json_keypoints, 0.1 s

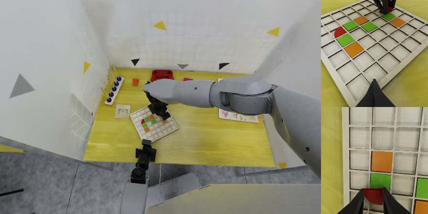R 532 -80 27, -24 -20 -95, -22 96 -15, 24. L 390 38 23, 75 -42 -51, -50 -87 -1, 0. Base. Head -17 64. Camera 178 37 886, 42 -13 -90, -31 -95 -1
{"right": {"points": [561.3, -56.3, 140.5, 537.0, -101.4, 29.9, 527.4, -59.1, 23.4]}, "left": {"points": [300.9, 88.8, 84.1, 385.5, 29.2, 22.5, 395.5, 46.5, 22.6]}, "base": [0.0, 0.0, 0.000], "head": [-0.305, 1.124]}

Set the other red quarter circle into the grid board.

{"right": {"points": [568.5, -53.2, 141.4, 544.8, -97.6, 30.4, 535.9, -57.2, 24.1]}, "left": {"points": [299.6, 88.5, 85.1, 382.7, 29.6, 20.8, 392.7, 46.9, 20.9]}, "head": [-0.305, 1.126]}
